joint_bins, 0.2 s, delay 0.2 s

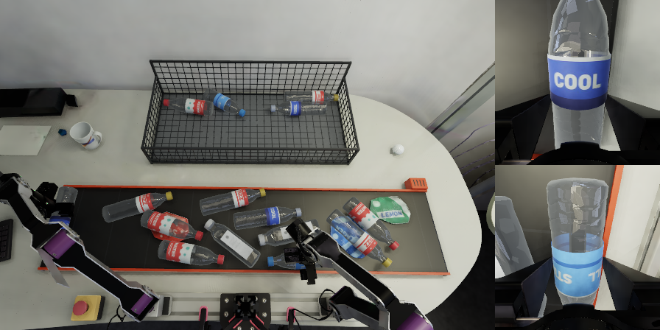R joints 36 72 36 -51 -1 -57, 144 -187 59, 0 3 -100, -100 -8 -1, 67. L joints 52 138 118 -71 0 51, 285 659 58, 0 0 -100, -3 100 0, 67. Camera 2 2 1048, 45 0 -90, 1 -100 1

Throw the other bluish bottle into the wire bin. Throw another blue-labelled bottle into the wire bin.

128 124 135 117 128 128 1 128 126 133 121 128 128 12
